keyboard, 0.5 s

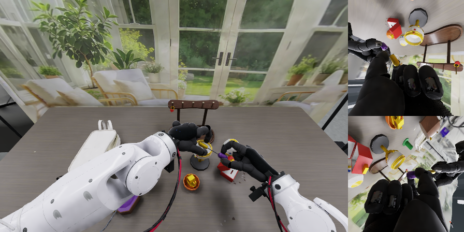R 159 434 273, -97 15 19, -20 -1 -98, 14, tips -12 -138 204, -2 -152 194, -10 -118 108, 4 -115 107, 15 -113 96. L 101 397 283, 76 64 -13, 26 -11 96, 25, tips -14 141 197, -4 161 185, -8 128 111, 4 125 96, 20 119 86. Camera 616, 0 68 73, 100 0 0

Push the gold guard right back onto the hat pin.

R> x14 L> a42 r19 s33 k1 q1 l1 z7
